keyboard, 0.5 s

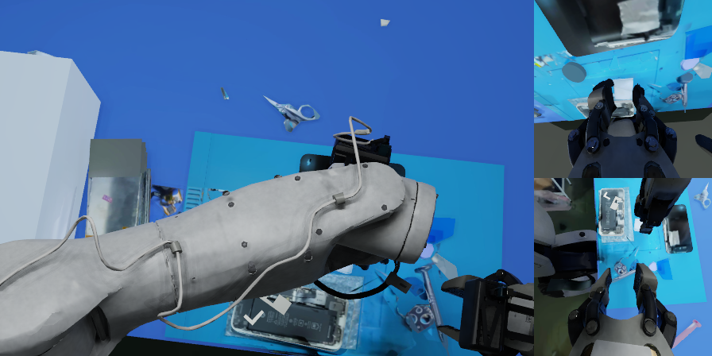R 213 797 45, -73 66 14, 19 0 98, 40. L 99 850 122, 0 100 0, 97 0 -26, 30. Camera 885, 0 97 25, 100 0 0

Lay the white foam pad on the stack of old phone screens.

L> a4 r7 w1 e1 x7
